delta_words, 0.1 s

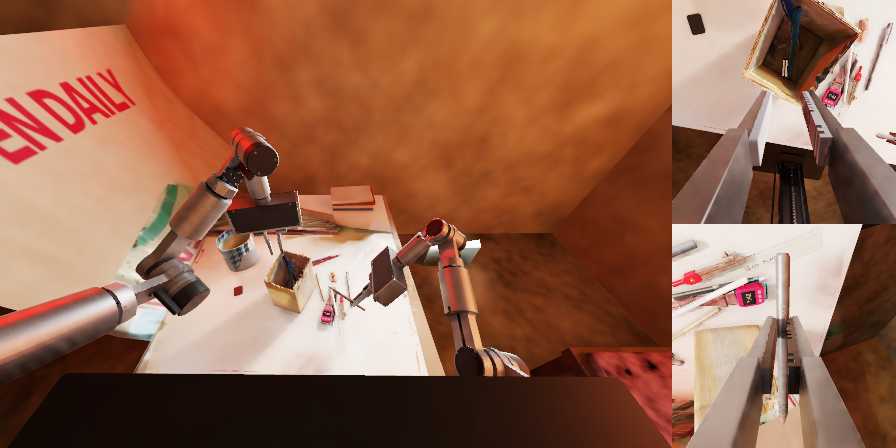R 53 628 328, -60 78 -19, -11 -32 -94, 7. L -169 488 408, 0 100 0, 98 0 19, 21. Base. Head 0 43. Camera 775, -1 69 72, 100 1 0

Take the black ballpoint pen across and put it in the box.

R left 16 up 54 near 2 tipaway 5 ccw 9 tipleft 13 close 7 L right 0 tipaway 0 close 1 B500500500 E500499
